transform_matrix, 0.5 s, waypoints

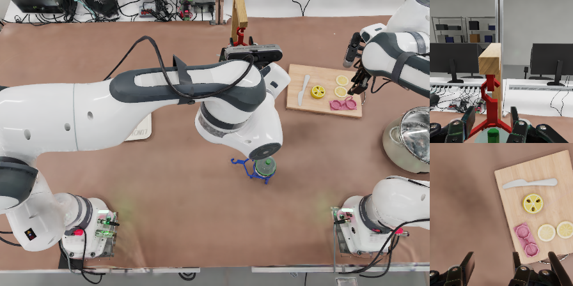R 415 -460 267, 0 1 -100, 92 -40 0, 50. L 414 -45 488, 98 9 -18, 9 -100 -1, 46. Camera -92 24 1045, 36 1 -93, 0 -100 -1
right matrix: 0.399 0.917 0.000 0.415 0.917 -0.399 0.007 -0.460 0.006 -0.002 -1.000 0.267; gripper: 0.050
left matrix: 0.178 0.088 0.980 0.414 0.010 -0.996 0.087 -0.045 0.984 -0.005 -0.178 0.488; gripper: 0.046

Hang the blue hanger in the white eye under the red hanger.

right matrix: 0.398 0.917 0.001 0.415 0.917 -0.398 0.006 -0.460 0.006 -0.001 -1.000 0.267
left matrix: 0.179 0.105 0.978 0.357 0.013 -0.994 0.105 -0.047 0.984 -0.006 -0.179 0.493; gripper: 0.045
